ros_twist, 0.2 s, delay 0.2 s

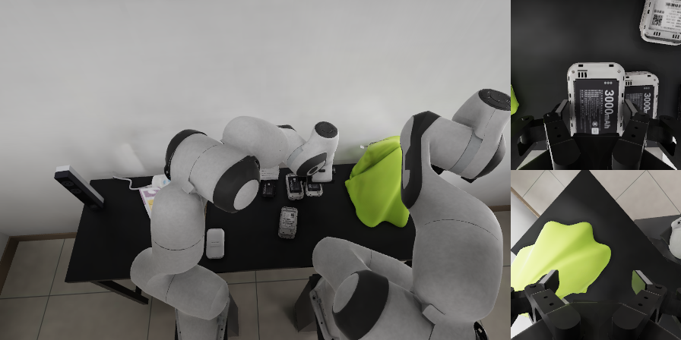R 241 -461 351, 2 -2 -100, -72 70 -3, 85. L 392 -200 89, 1 -2 -100, 5 100 -2, 60. Camera -169 33 1129, 52 -1 -85, -6 -100 -2

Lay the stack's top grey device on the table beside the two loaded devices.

right_twist: {linear: {x: 0.000, y: 0.000, z: 0.000}, angular: {x: 0.00, y: 0.00, z: 0.00}}
right_gripper: {position: 0.085}
left_twist: {linear: {x: -0.004, y: 0.001, z: -0.057}, angular: {x: 0.02, y: 0.00, z: 0.02}}
left_gripper: {position: 0.020}
